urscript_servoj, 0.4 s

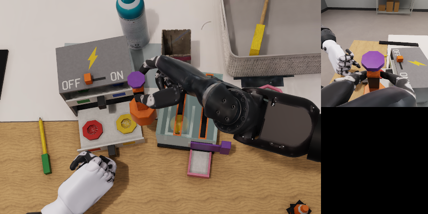R joints -88 -31 85 7 70 26 -21, 496 89 223, -16 88 -45, 99 16 -3, 18, tips -16 95 167, -15 140 176, -33 104 137, -39 104 115, -53 104 115. L joints -11 45 -31 -22 112 -10 7, 404 191 73, 69 11 -71, 25 -96 9, 17, tips 42 111 147, 41 158 145, 50 117 106, 63 116 91, 86 113 82. Camera 192 -1 876, 38 6 -92, 2 -100 -6
servoj([-1.5390, -0.5357, 1.4850, 0.1168, 1.2281, 0.4474, -0.3728]) # right
rq_move(184) # right
set_thumb([-0.016, 0.095, 0.167]) # right
set_index([-0.015, 0.140, 0.176]) # right
set_middle([-0.033, 0.104, 0.137]) # right
set_ring([-0.039, 0.104, 0.115]) # right
set_little([-0.053, 0.104, 0.115]) # right
servoj([-0.1964, 0.7835, -0.5387, -0.3854, 1.9586, -0.1737, 0.1150]) # left
rq_move(181) # left
set_thumb([0.042, 0.111, 0.147]) # left
set_index([0.041, 0.158, 0.145]) # left
set_middle([0.050, 0.117, 0.106]) # left
set_ring([0.063, 0.116, 0.091]) # left
set_little([0.086, 0.113, 0.082]) # left

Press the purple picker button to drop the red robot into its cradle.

servoj([-1.6656, -0.2276, 1.5779, 0.2726, 1.4556, 0.4523, -0.6342]) # right
rq_move(255) # right
set_index([-0.015, 0.141, 0.177]) # right
servoj([-0.4106, 1.0923, -0.4228, -0.4691, 1.0311, -0.2522, -0.2067]) # left
rq_move(247) # left
set_thumb([0.042, 0.115, 0.145]) # left
set_index([0.040, 0.151, 0.143]) # left
set_middle([0.050, 0.117, 0.107]) # left
